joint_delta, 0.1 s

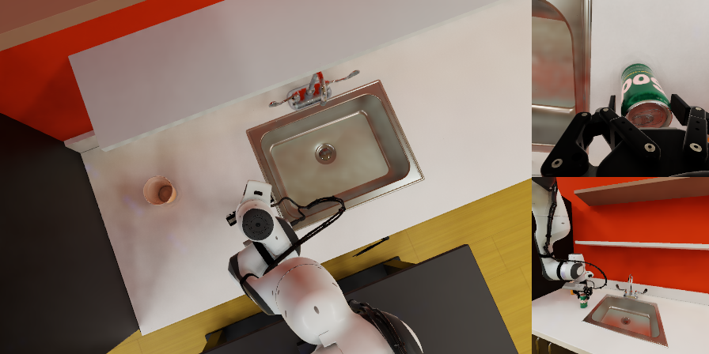R joints 8 19 0 -143 -8 173 4, 513 89 176, 18 3 -98, -16 99 0, 73. Camera 417 75 1414, 13 -5 -99, -36 -93 0

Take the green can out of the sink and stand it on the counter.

R499501501498501502499515
